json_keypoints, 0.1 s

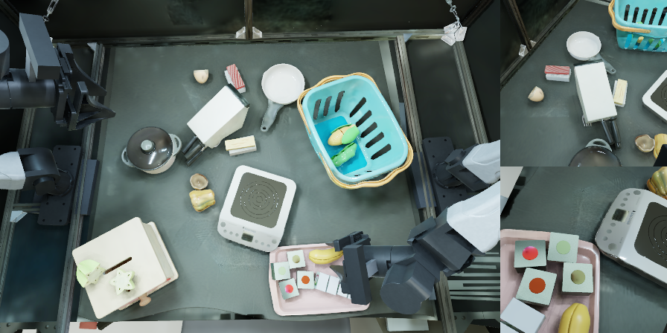R -180 -174 57, 3 74 -67, 98 12 18, 47. L 96 272 252, 35 -72 -60, -90 -43 0, 47. Camera -184 0 768, 28 1 -96, -2 -100 -1
{"right": {"points": [-184.2, -263.7, 137.2, -213.0, -178.6, 50.8, -147.2, -170.4, 63.3]}, "left": {"points": [54.5, 358.6, 324.6, 65.9, 257.8, 252.3, 126.2, 286.9, 252.3]}}

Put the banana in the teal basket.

{"right": {"points": [-185.7, -260.2, 123.2, -218.4, -175.3, 37.9, -152.6, -165.4, 49.3]}, "left": {"points": [54.5, 358.5, 324.8, 65.9, 257.9, 252.2, 126.2, 286.8, 252.3]}}
